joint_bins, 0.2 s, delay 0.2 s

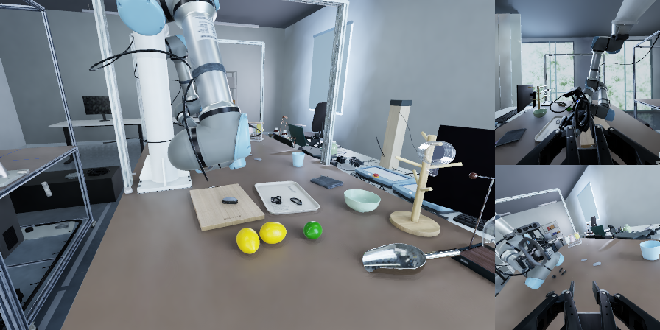R joints 20 -67 88 2 86 38, 390 -21 195, 37 87 -32, 80 -48 -37, 42. L joints -28 -120 -77 -213 -109 -20, 345 38 278, -1 -100 1, -100 1 1, 31. Camera 49 -1247 464, 29 91 -31, 95 -31 0

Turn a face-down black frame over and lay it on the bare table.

115 129 131 88 97 152 121 128 128 128 128 128 128 1
